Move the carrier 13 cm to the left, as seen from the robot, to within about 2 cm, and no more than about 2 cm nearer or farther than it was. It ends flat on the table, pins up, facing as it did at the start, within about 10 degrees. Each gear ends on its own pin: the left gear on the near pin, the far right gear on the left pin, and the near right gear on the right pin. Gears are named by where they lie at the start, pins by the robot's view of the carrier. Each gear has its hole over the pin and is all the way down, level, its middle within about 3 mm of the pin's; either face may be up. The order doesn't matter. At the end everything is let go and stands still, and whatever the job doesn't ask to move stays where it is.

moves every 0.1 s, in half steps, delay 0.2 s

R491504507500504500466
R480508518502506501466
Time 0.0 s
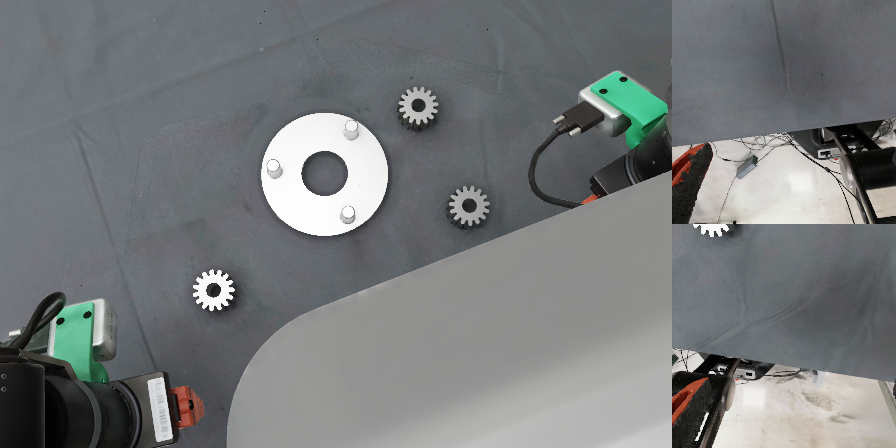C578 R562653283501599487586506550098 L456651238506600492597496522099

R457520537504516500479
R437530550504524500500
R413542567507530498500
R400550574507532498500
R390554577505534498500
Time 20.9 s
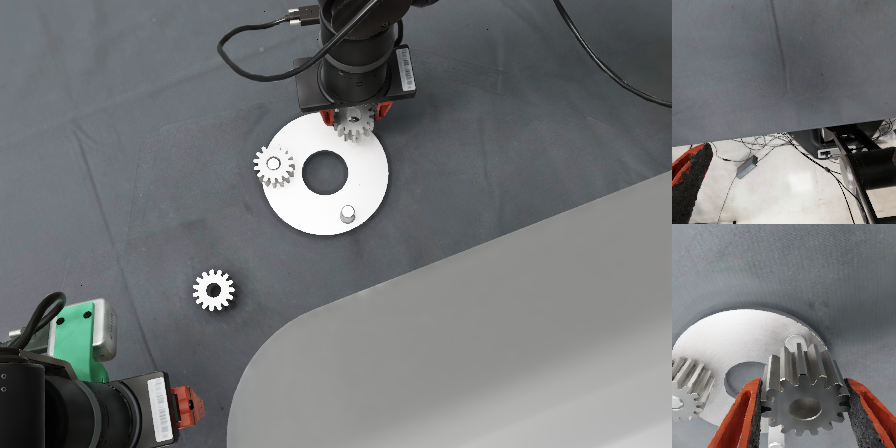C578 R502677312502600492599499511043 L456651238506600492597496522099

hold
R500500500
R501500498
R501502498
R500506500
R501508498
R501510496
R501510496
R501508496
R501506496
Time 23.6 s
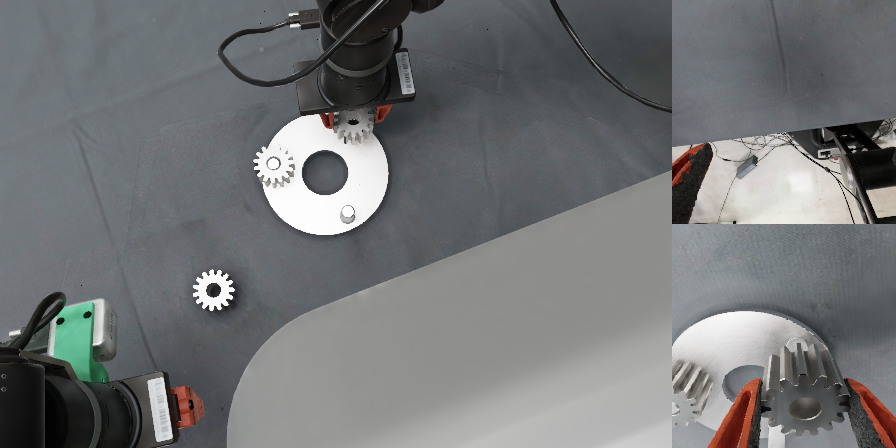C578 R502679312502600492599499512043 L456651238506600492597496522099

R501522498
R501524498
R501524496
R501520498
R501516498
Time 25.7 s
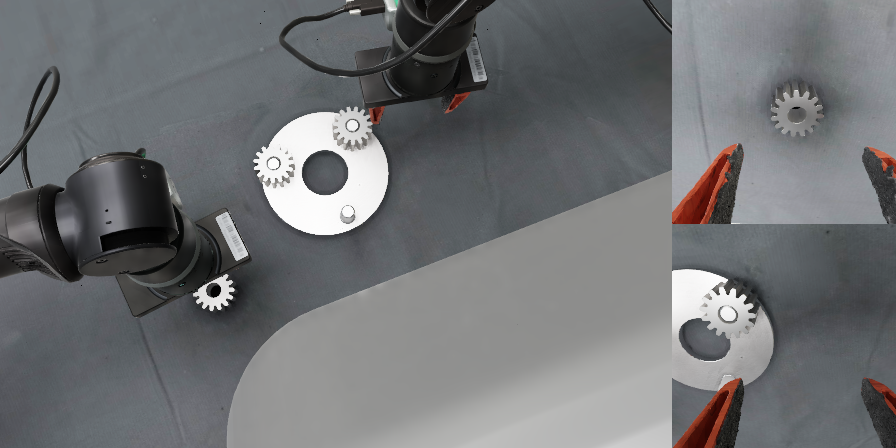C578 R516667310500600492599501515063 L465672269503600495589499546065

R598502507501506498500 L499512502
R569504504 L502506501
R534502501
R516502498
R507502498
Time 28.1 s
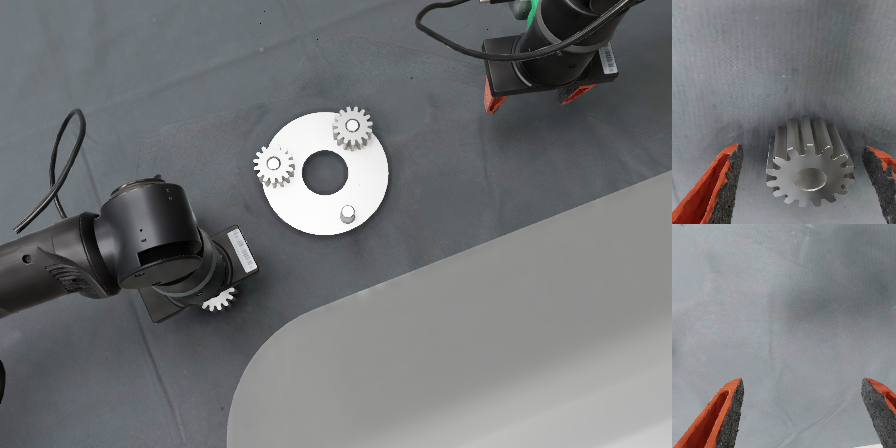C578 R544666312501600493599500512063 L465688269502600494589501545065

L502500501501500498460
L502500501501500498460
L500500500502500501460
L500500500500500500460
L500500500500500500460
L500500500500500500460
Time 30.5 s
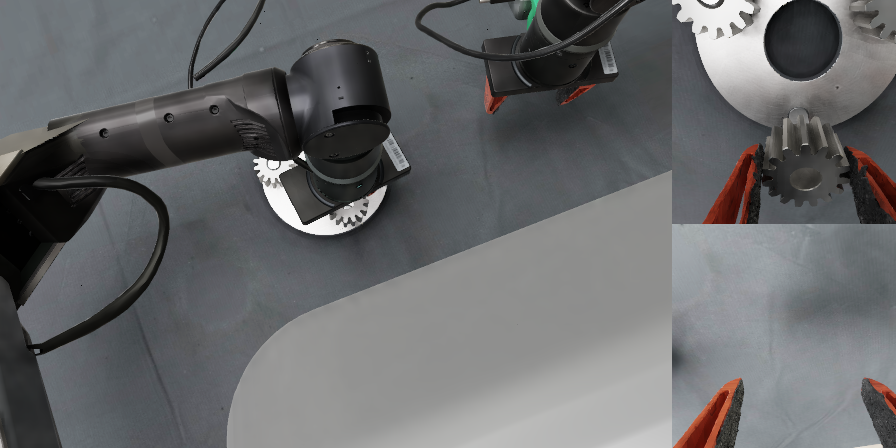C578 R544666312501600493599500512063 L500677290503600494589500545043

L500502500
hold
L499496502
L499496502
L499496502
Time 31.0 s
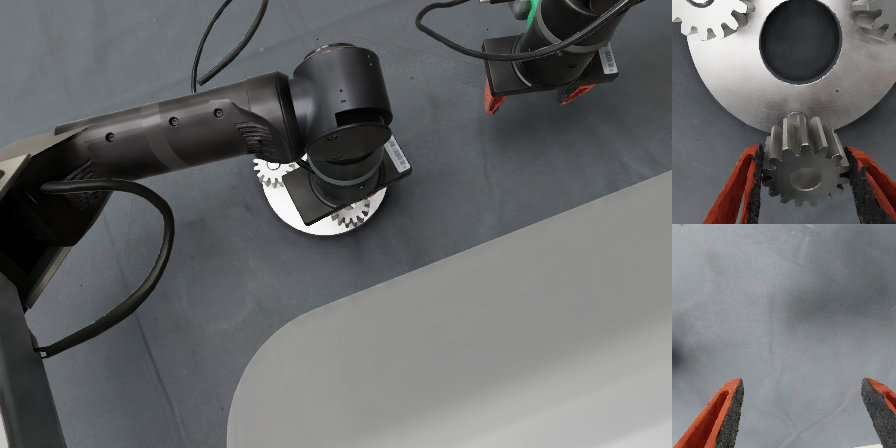C578 R544666312501600493599500512063 L500678290503600493589500545043

L499496504
L499496504
L499496504
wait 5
L498500495
L496502490
L496504490
L497506492
L496510494
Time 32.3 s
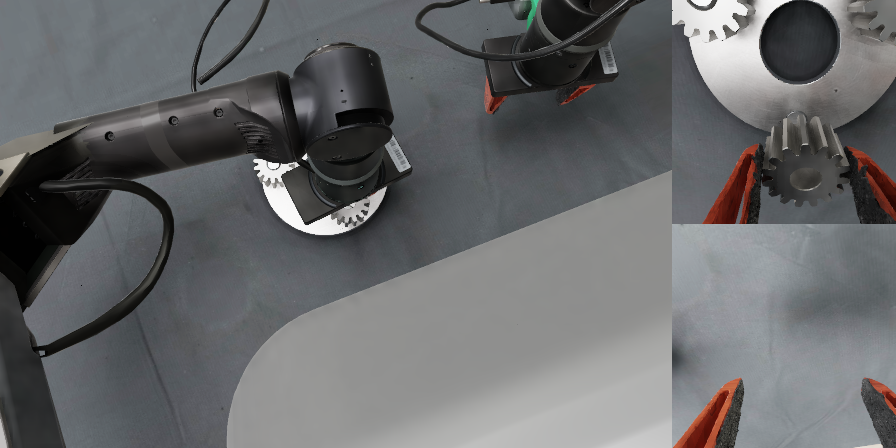C578 R544666312501600493599500512063 L500678290503600494590500544043

L498512493
L498510493
L498508495
L498506495
L498504495
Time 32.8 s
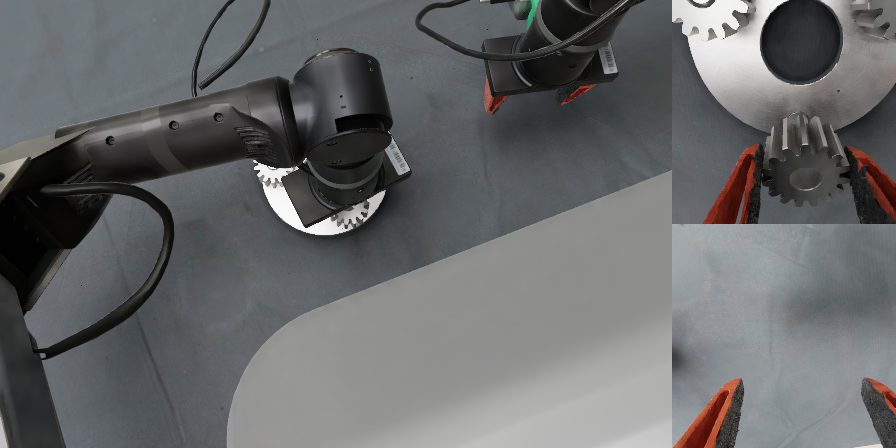C578 R544666312501600493599500512063 L500679289503600494590500545043

L498504495
L497504497
L497504497
L497504497
L497504497
L498504495
L498504495
L499504497
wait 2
L503500497
L506500496
L506502496
L503506497
L503504497
L503502497
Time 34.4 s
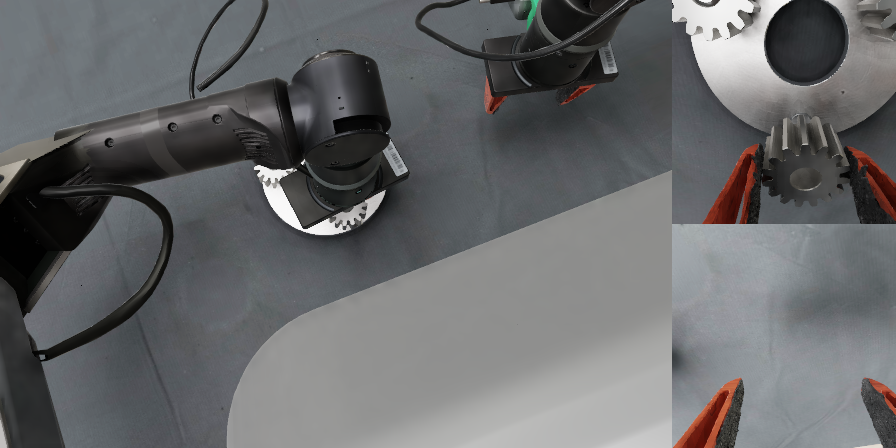C578 R544666312501600493599500512063 L500679289503600494589500545043

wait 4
L502502501
hold
hold
L502504501
L502510501
L502518501
L500522500
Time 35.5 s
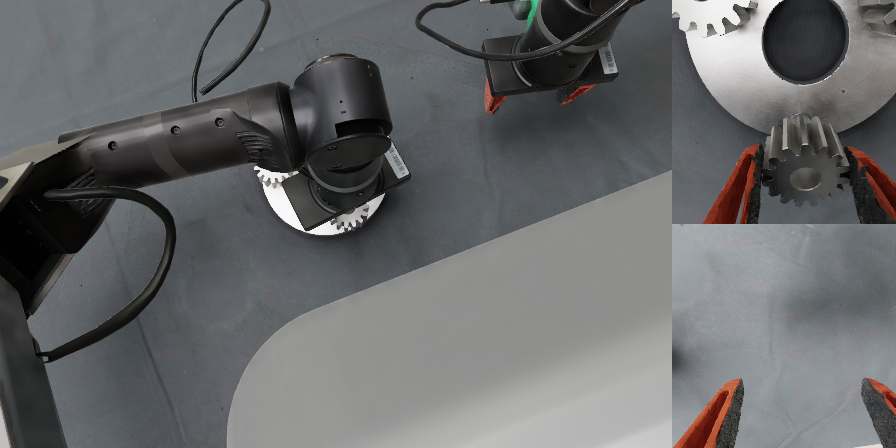C578 R544666312501600493599500512063 L500680289503600494589500545043

L500522500
L500522500
L500518500
L502514501
L502506501
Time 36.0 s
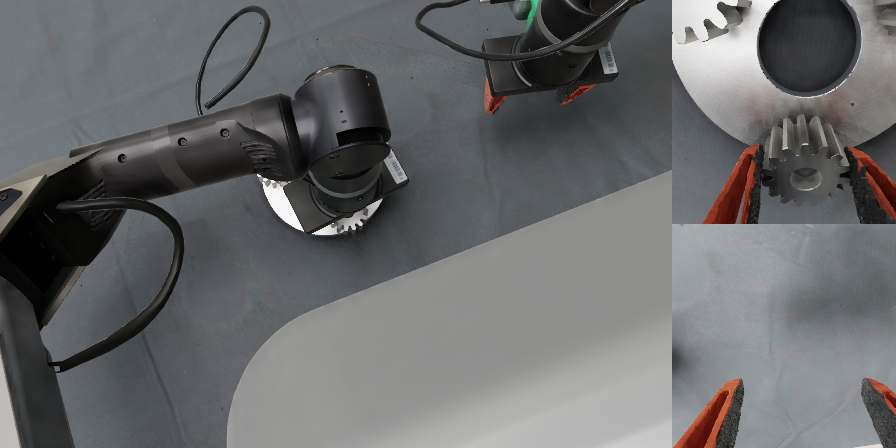C578 R544666312501600493599500512063 L500685289503600494589500545043

hold
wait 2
L500502500500500500523
L500502500500500500523
L500502500500500500519
hold
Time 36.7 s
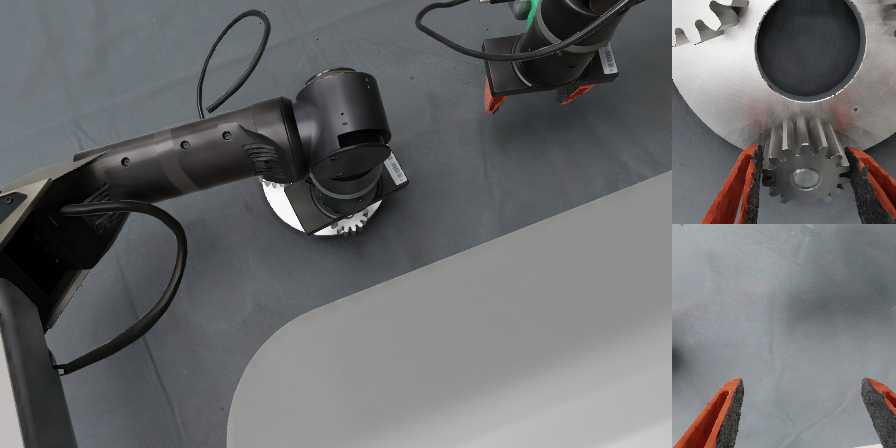C578 R544666312501600493599500512063 L500686289503600494589500545052

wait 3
L500488500
L500476500
L492454503502494501500
L482434508504488501500
L458448513507474503500
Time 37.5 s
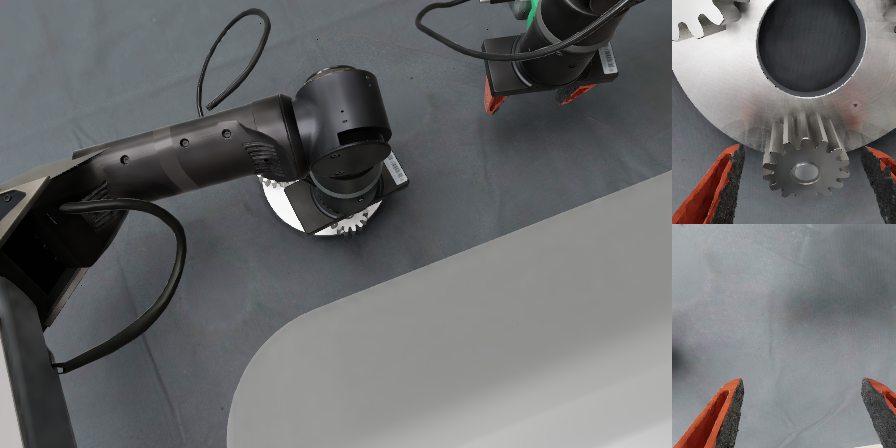C578 R544666312501600493599500512063 L500684288503600493589500546063

L433472517509460506500
L430496513507460505500
L441506513507466505500
L463504511505480504500
L481504503502492501500
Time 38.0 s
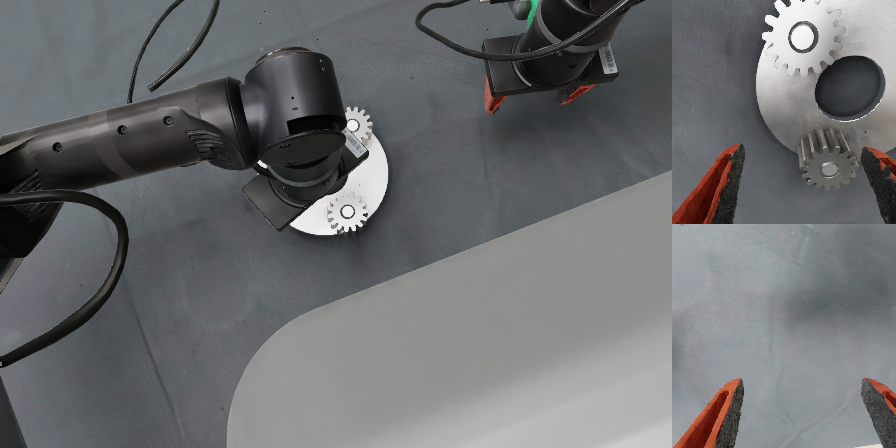C578 R544666312501600493599500512063 L490677291500600499573501568063

L494500500
L496500500
hold
hold
L500506500
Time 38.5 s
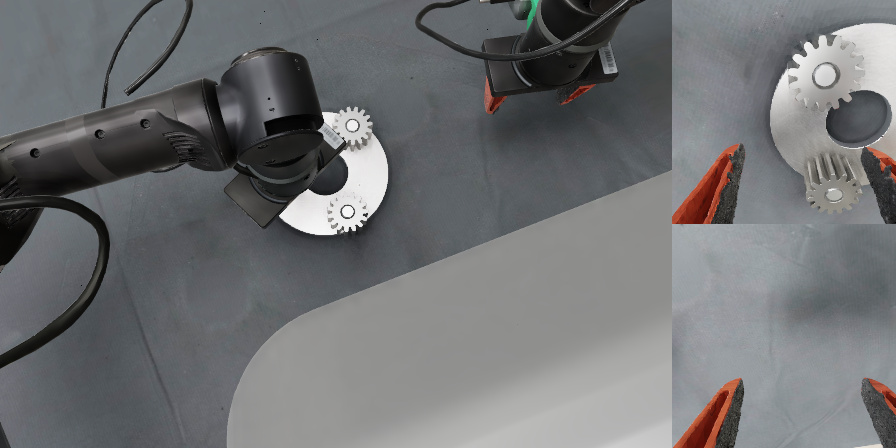C578 R544666312501600493599500512063 L486677293499600500569500572063

L501512498
L501530496500498500500
L501544498
L501552498
L501550498
L500536500
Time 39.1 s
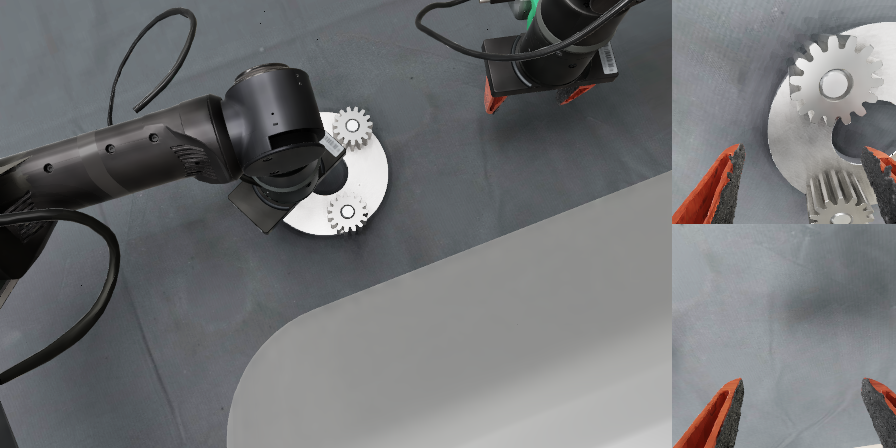C578 R544666312501600493599500512063 L486683293499600501569500573063

L502524501
L501510503
hold
hold
hold
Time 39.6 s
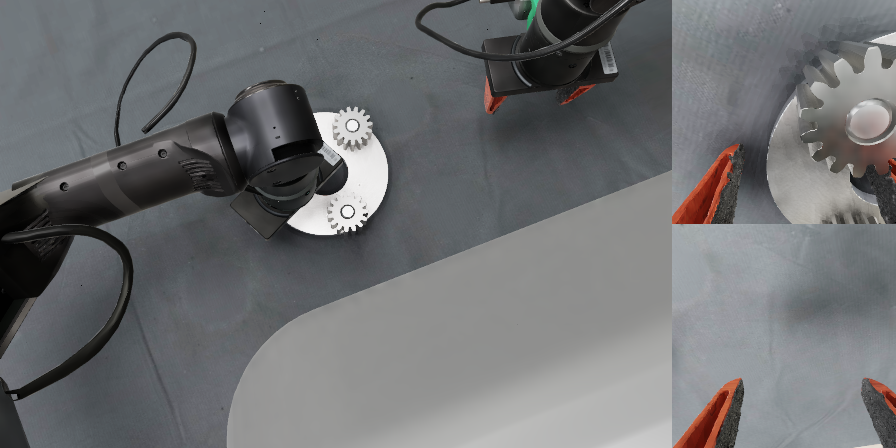C578 R544666312501600493599500512063 L486691292499600501568500573063

hold
L502498501500500500460
L502496501500500500460
L502498501500500500460
L500498500500498500460
L491492496500498500460
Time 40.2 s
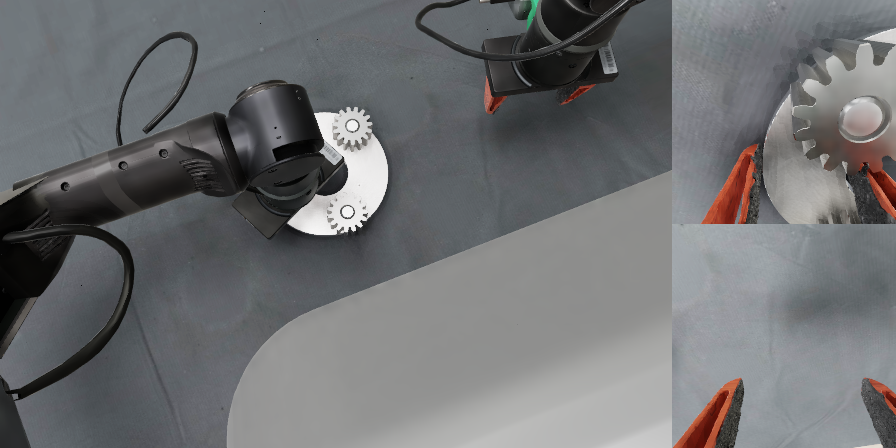C578 R544666312501600493599500512063 L486691293499600501568500573044

L483488493500500500460
L463490485
L442492479
L423492476
L411492475
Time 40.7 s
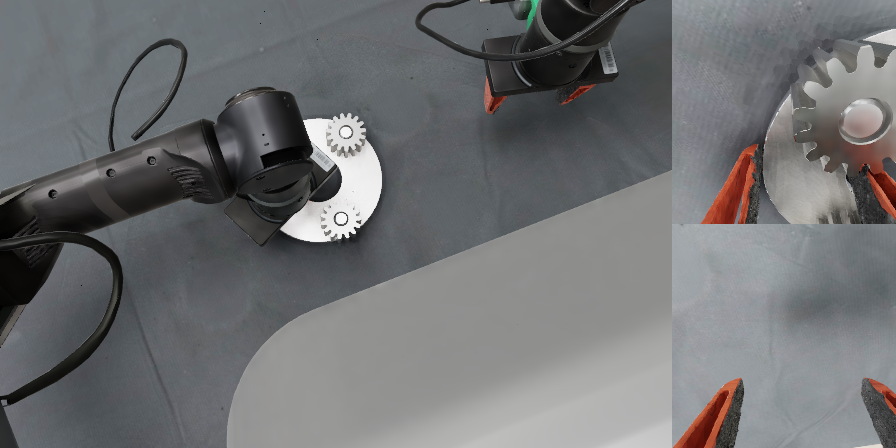C578 R544666312501600493599500512063 L483691290500600500568500573044

L407492474
L403492472
L411492475
L418492478
L441494485
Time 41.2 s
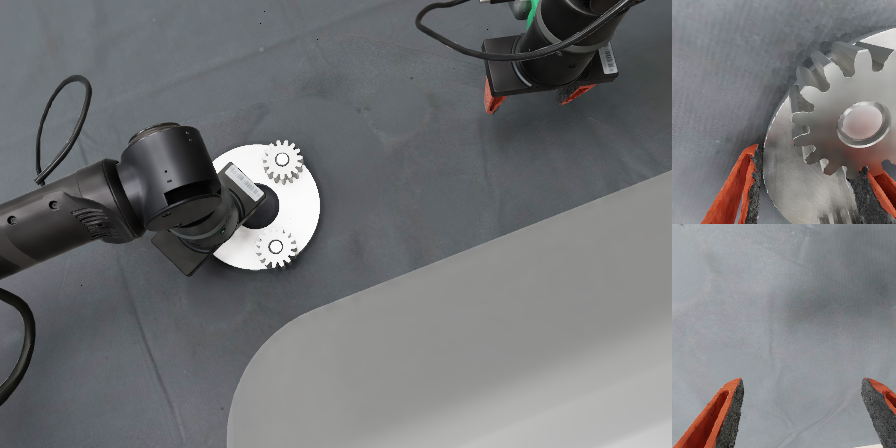C578 R544666312501600493599500512063 L466691283501600500569500573044

L458496492
L477496499
L485496500
L488496502
L488496502
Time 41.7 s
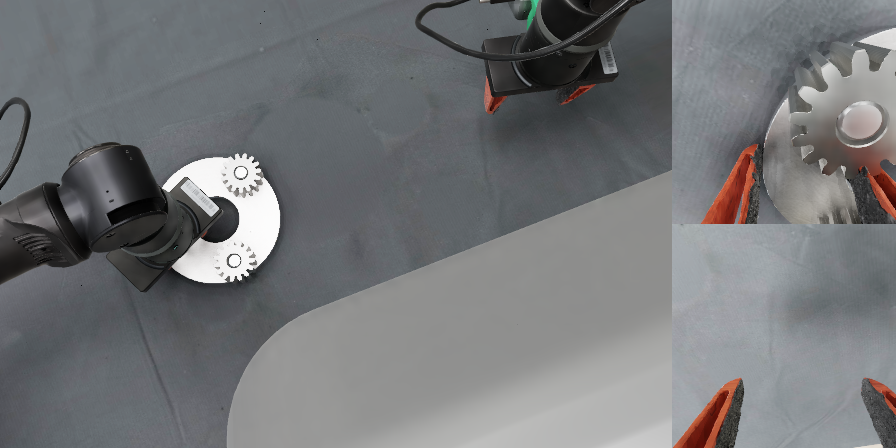C578 R544666312501600493599500512063 L457691280500600500568500573044

L488496502
L488496502
L488496502
L490496503
L492496503
L494496504
L496496505
L498496506
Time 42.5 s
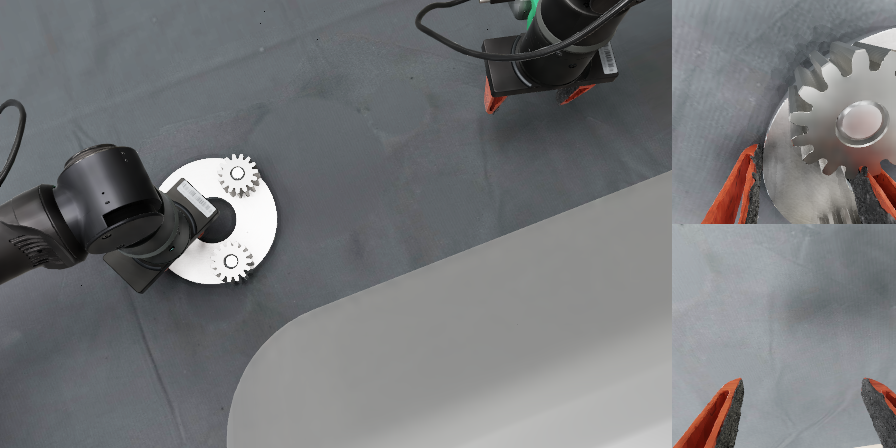C578 R544666312501600493599500512063 L456691280500600500568500573044

L499496504502500501522
L499496504502500501522
L499496504500500500519
hold
hold
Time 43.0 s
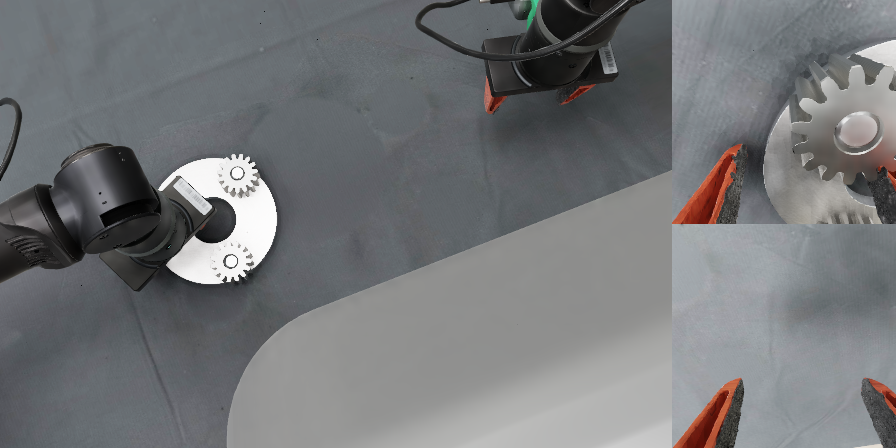C578 R544666312501600493599500512063 L455690280500600501568500573062

L504500500
L505500498
L504484500
L504468500
L488436491
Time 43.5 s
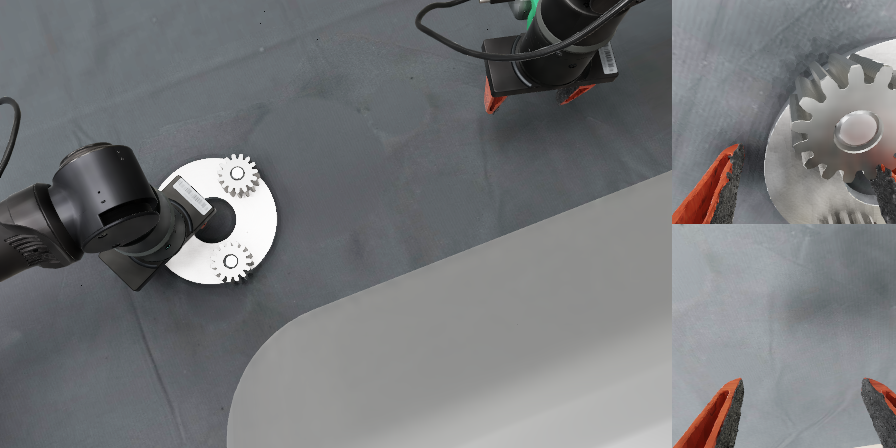C578 R544666312501600493599500512063 L455690280500600501568500573064

L473416476
L440414457
L418424440
L428456443
L448480462
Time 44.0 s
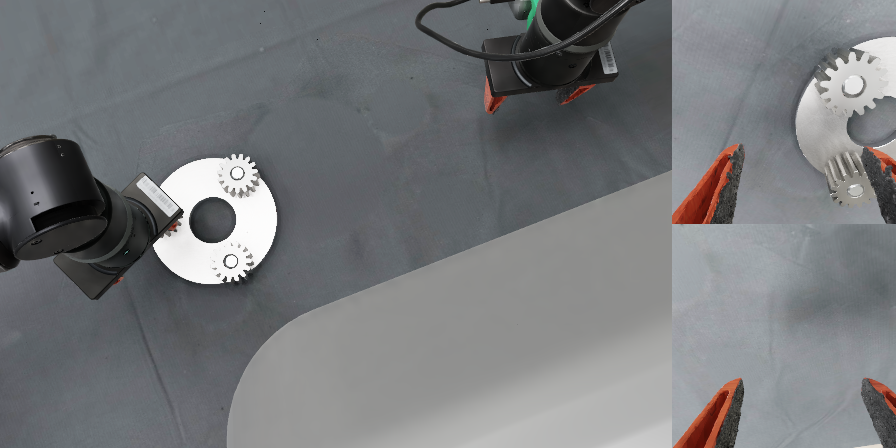C578 R544666312501600493599500512063 L449673275500600501569499572064

L478496479
L497500490
L506502496
L508502497
L506502496
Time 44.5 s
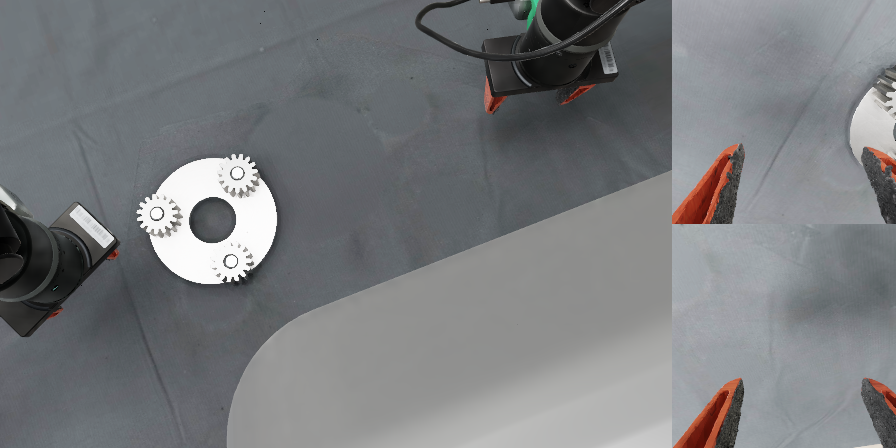C578 R544666312501600493599500512063 L439669269499600501568500574064

L506502496
L506502496
L506502496
L505500498
L505500498
L504500500
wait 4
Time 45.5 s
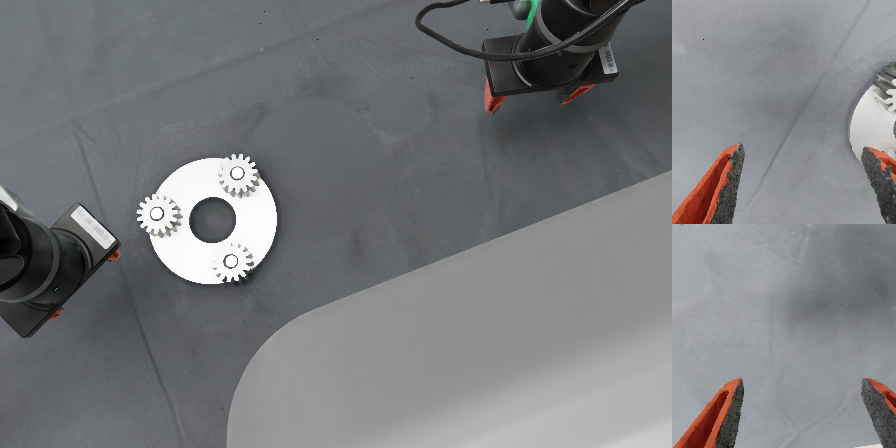C578 R544666312501600493599500512063 L439669269499600500568500574064

hold
hold
hold
hold
hold
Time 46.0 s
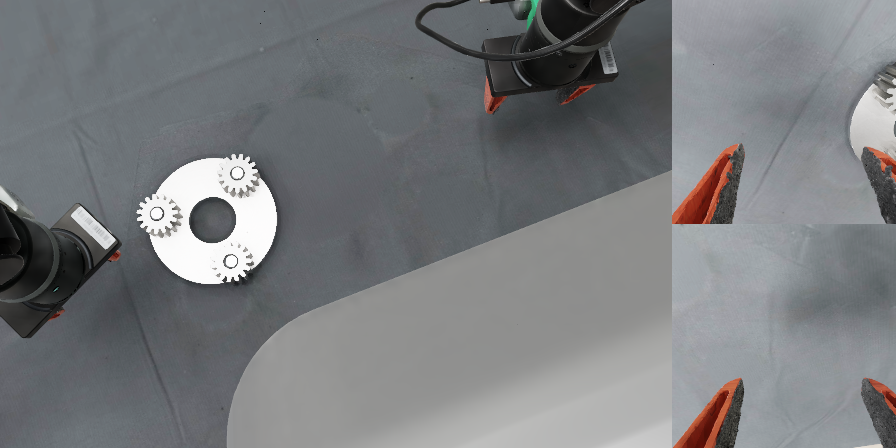C578 R544666312501600493599500512063 L439669269499600500568500574064

hold
hold
hold
hold
hold
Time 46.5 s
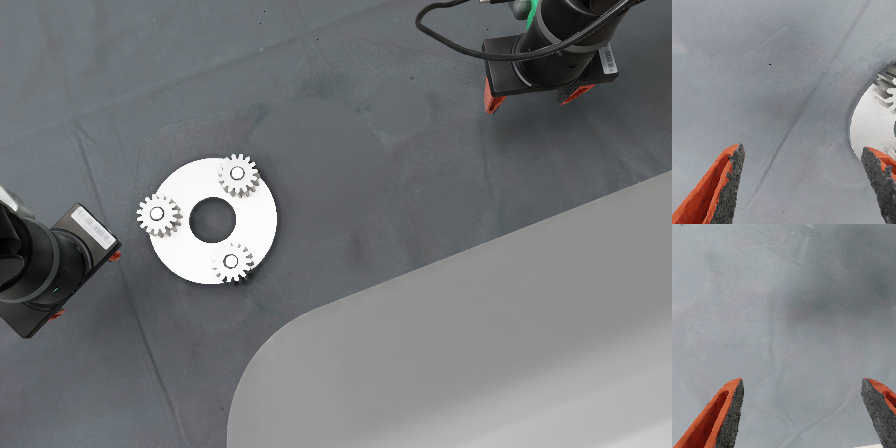C578 R544666312501600493599500512063 L439669269499600500568500573064

done
